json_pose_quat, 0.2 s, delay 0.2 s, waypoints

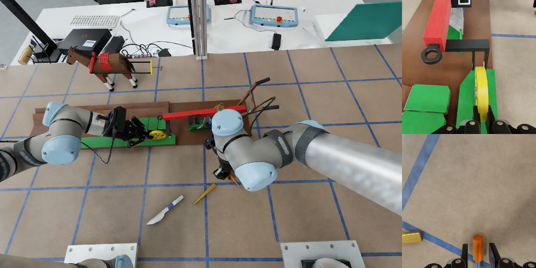R 344 -103 30, -23 -13 -97, 54 -84 -1, 27. L 504 221 65, 5 -71 -71, -100 -7 0, 10. Camera 219 -14 696, 41 3 -91, -2 -100 -5
{"right": {"position": [0.344, -0.103, 0.030], "rotation": [0.030, 0.951, 0.281, -0.128], "gripper": 0.027}, "left": {"position": [0.504, 0.221, 0.065], "rotation": [0.260, 0.676, -0.630, 0.281], "gripper": 0.010}}

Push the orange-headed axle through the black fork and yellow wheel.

{"right": {"position": [0.342, -0.104, 0.023], "rotation": [0.030, 0.951, 0.280, -0.129]}, "left": {"rotation": [0.261, 0.678, -0.628, 0.279], "gripper": 0.000}}
